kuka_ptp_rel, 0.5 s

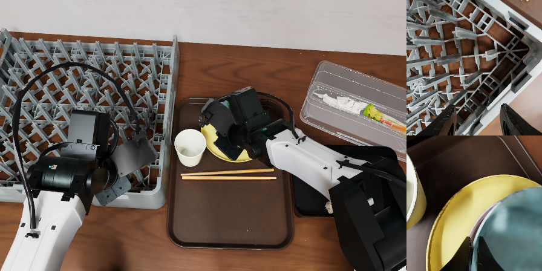R joints 33 116 76 -14 -5 -26, 419 26 73, 44 38 -81, 82 -54 19, 5. L joints -3 66 53 -54 1 52, 265 238 176, 41 -1 -91, -74 -59 -32, 34. Camera 15 54 846, 46 2 -89, 7 -100 1

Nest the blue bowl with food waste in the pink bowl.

R: PTP_REL {A1 -0.04, A2 0.14, A3 0.22, A4 -0.01, A5 -0.12, A6 0.05}
R: GRIP(27.7)
L: GRIP(34.3)
